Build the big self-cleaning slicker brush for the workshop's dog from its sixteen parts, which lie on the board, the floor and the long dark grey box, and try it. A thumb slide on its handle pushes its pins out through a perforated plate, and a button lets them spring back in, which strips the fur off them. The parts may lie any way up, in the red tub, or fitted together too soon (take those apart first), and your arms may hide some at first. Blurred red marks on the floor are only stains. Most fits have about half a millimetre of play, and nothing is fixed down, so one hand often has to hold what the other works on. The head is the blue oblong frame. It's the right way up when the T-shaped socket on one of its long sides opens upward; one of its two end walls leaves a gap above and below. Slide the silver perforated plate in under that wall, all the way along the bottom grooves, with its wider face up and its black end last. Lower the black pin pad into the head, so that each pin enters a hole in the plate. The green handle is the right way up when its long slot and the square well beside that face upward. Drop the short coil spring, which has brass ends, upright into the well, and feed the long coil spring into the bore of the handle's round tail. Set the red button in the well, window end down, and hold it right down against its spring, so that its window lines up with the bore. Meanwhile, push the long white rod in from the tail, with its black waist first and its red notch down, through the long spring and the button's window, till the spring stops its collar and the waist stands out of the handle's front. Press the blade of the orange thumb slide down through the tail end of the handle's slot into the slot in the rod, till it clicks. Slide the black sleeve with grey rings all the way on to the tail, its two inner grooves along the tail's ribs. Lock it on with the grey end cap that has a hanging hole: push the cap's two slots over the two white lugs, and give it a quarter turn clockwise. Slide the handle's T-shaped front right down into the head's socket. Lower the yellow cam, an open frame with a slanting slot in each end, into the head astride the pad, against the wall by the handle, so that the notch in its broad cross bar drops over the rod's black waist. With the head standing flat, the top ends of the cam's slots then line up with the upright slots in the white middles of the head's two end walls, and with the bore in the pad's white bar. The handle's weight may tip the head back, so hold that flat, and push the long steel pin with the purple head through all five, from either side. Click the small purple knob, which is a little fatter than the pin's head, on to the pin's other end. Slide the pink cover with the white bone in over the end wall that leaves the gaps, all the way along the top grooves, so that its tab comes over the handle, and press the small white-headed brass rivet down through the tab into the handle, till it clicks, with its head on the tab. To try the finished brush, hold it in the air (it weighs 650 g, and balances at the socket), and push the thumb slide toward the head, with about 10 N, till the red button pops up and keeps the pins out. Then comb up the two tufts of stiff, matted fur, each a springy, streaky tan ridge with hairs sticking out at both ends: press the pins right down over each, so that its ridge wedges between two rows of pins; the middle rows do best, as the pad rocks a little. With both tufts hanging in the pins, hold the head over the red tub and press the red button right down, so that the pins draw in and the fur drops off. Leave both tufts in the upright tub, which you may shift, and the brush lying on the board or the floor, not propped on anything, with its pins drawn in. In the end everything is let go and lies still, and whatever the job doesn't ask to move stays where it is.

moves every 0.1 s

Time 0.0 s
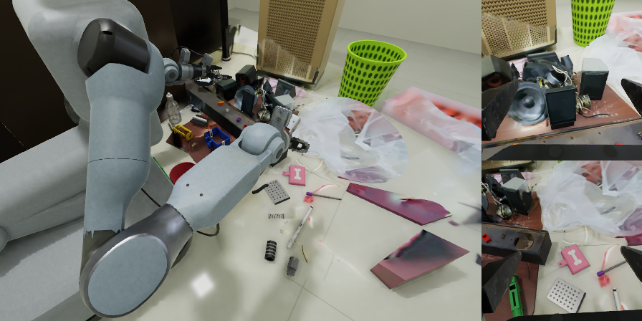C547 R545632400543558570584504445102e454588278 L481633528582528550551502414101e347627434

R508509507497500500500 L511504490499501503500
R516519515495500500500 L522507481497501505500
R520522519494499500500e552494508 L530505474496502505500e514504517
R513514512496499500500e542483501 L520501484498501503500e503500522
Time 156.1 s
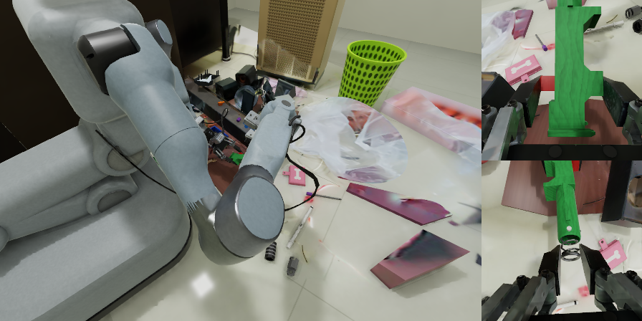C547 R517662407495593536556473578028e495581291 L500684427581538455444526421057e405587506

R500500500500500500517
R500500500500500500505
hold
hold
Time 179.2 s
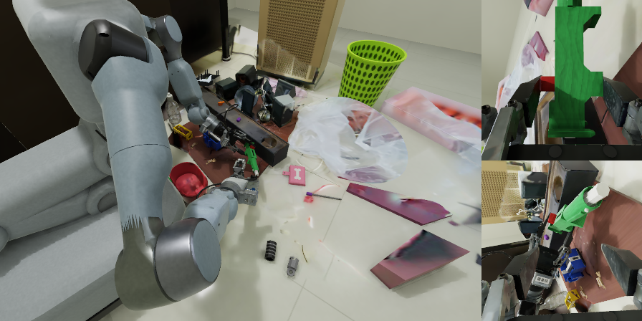C547 R501680404523542588490591459068e470581278 L511686438581538456451585483057e417582503

R500505510503517509500
R501506511503516509500
R502506511503516509500
R503507512503516508500
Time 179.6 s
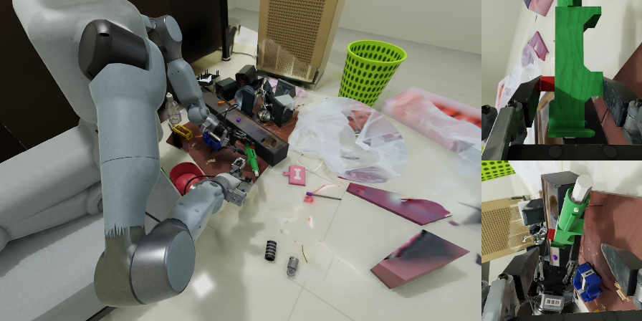C547 R501683408538543582469589468068e459590280 L511686438581538456451585483057e417582503

R504506513503514507500
R504505510503510505500
R505504508502507503500
R505506505501506503500
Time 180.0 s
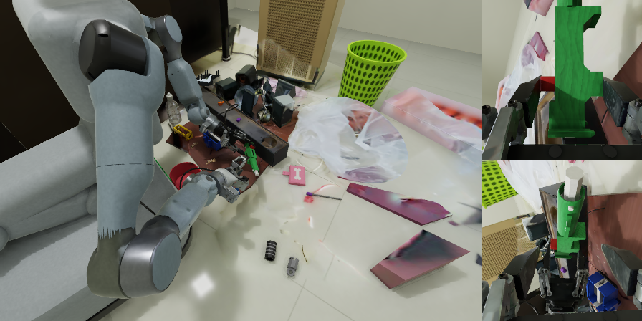C547 R501685412546543577459588476068e452598284 L511686438581538456451585483057e417582503

R504505506501506503500e486512508
R504505505501506503500e485511508
R505504505501506503500
R505504504500506503500
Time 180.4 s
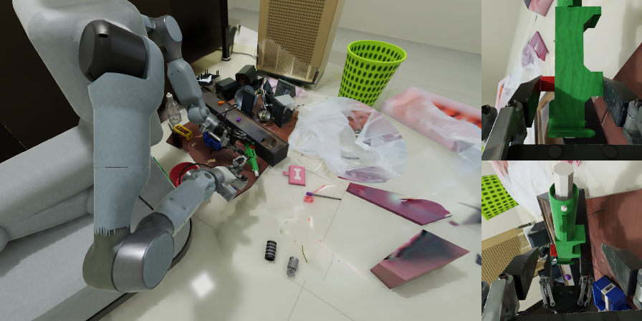C547 R502687414551545574453586480068e447602287 L511686438581538456451585483057e417582503

R503502503500503501500
R501500502
hold
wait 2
R504504505
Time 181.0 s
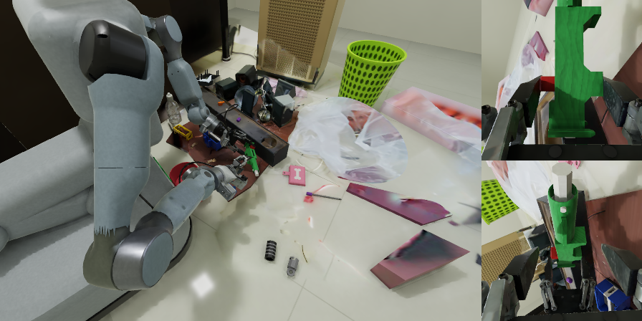C547 R503687415552545573452586481068e446603288 L511686438581538456451585483057e417582503

R507507510
R508508512501501500500
R507507510
R505506508
